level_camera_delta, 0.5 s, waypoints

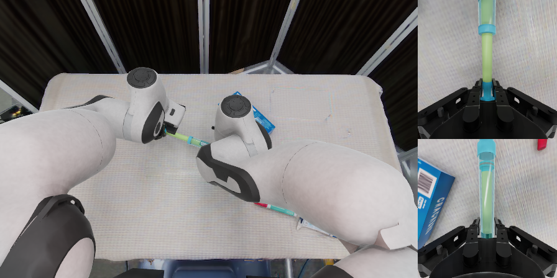R 64 808 268, -1 100 -1, -35 -1 -94, 26. L -155 799 348, -1 100 2, -35 2 -94, 18. Camera 870, 1 93 37, 100 -1 0

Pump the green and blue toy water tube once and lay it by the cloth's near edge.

R503493495501502499474 L365501550497502499483
